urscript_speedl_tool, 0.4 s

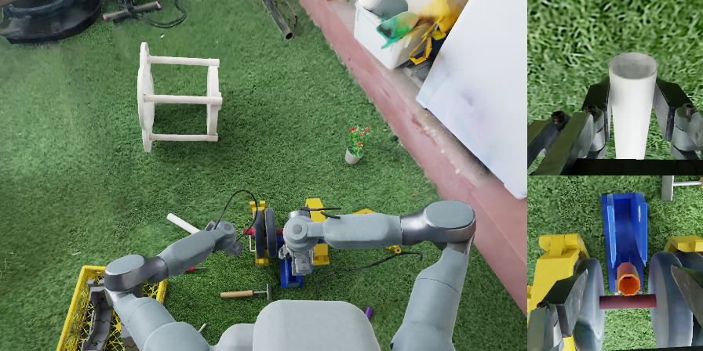R 95 1191 256, 1 100 1, -100 1 -8, 69. L -214 1432 361, -20 97 14, -52 2 -85, 28. Camera 1472, -1 90 43, 100 1 0

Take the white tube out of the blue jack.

speedl(in_tool([0.001, -0.001, 0.000, 0.00, 0.00, 0.00]), a=5) # right
rq_move(79) # right
speedl(in_tool([0.012, 0.000, 0.053, 0.01, -0.01, -0.01]), a=5) # left
rq_move(255) # left
